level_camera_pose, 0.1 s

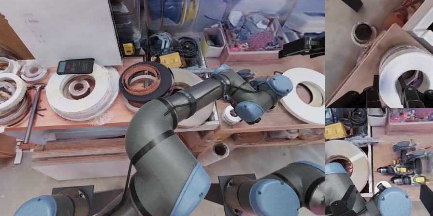R 388 351 330, -3 89 46, 100 1 5, 87. L 415 765 299, 0 100 0, -70 0 72, 26. Camera 762, 3 91 41, 100 -3 0
R597588332497589546600501505087 L604691325500600500430500572026

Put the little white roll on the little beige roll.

L604694325500600500430501572000
